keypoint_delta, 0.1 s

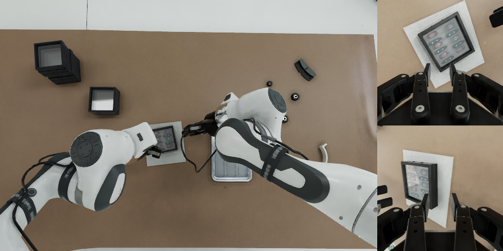R 23 830 99, -60 79 -13, 77 62 16, 34. L -108 816 49, 24 97 7, 93 -21 -30, 34. Camera 886, 3 99 15, 100 -3 0

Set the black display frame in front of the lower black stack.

R490502499502502501496497499 L477513511528482511537496492
